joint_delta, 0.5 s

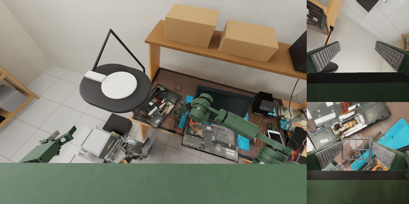R joints 132 -86 26 71 28 -70 -150, 567 -171 77, 33 17 -93, 46 -89 0, 79. L joints -46 -16 156 -140 82 79 49, 374 434 230, 84 -1 -54, -15 96 -25, 85. Torso joints 319. Base. Camera 117 0 866, 56 0 -83, 0 -100 1

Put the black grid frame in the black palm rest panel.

R500500500500500500500496 B522502529
